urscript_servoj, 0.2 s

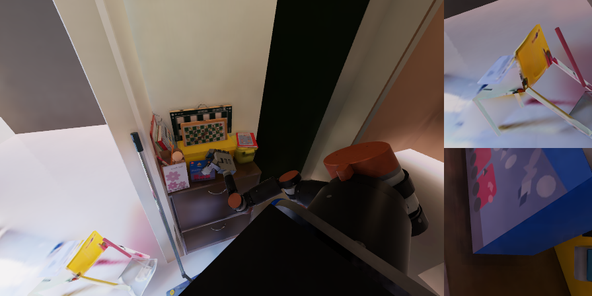R joints 137 -68 -6 65 -46 -92 -30, 664 -413 95, 49 29 -82, -51 86 0, 51, tips -99 -55 142, -110 -127 142, -82 -141 138, -50 -148 131. L joints -80 -76 -122 71 -67 -99 8, 452 441 -158, 86 30 -40, 31 -95 -6, 144, tips -105 36 147, -157 205 127, -127 222 126, -95 235 127. Torso joints 515. Base. Head -42 34. Camera 111 -37 677, 62 -55 -56, -67 -75 0
servoj([2.3993, -1.1826, -0.1050, 1.1383, -0.8025, -1.6044, -0.5277]) # right
rq_move(163) # right
set_thumb([-0.099, -0.055, 0.142]) # right
set_index([-0.110, -0.127, 0.142]) # right
set_middle([-0.082, -0.141, 0.138]) # right
set_ring([-0.050, -0.148, 0.131]) # right
servoj([-1.3936, -1.3259, -2.1247, 1.2478, -1.1733, -1.7366, 0.1380]) # left
rq_move(1) # left
set_thumb([-0.105, 0.036, 0.147]) # left
set_index([-0.157, 0.205, 0.127]) # left
set_middle([-0.127, 0.222, 0.126]) # left
set_ring([-0.095, 0.235, 0.127]) # left
set_torso([0.515])
set_base([0.000, 0.000, 0.0000])
set_head([-0.7347, 0.5909])

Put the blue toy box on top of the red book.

servoj([2.4089, -1.1611, -0.0878, 1.1925, -0.8060, -1.6107, -0.5658]) # right
rq_move(165) # right
set_middle([-0.082, -0.142, 0.138]) # right
set_thumb([-0.105, 0.035, 0.147]) # left
set_base([0.000, 0.000, 0.0002])
set_head([-0.7346, 0.5896])
